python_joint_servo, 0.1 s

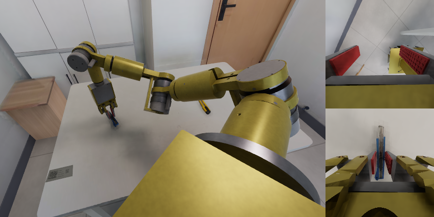R joints -35 88 -129 65 34 -108 -128, 578 -328 45, 0 0 -100, -28 -96 0, 19. L joints -122 -84 107 -116 -25 143 -32, 411 425 67, 0 -2 -100, -1 -100 2, 83. Torso joints 134. Base. Head -54 46. Camera 36 -52 644, 42 -56 -71, -81 -59 0
right.servo_j([-0.615, 1.529, -2.258, 1.131, 0.601, -1.887, -2.236])
right.gripper.move(0.019)
left.servo_j([-2.131, -1.472, 1.872, -2.025, -0.445, 2.494, -0.564])
left.gripper.move(0.083)
torso.move(0.134)
base.move(0.000, 0.000, 0.000)
head.move(-0.939, 0.797)

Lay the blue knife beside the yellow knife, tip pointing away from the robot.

right.servo_j([-0.695, 1.427, -2.202, 1.366, 0.625, -2.010, -2.179])
right.gripper.move(0.007)
head.move(-0.937, 0.798)
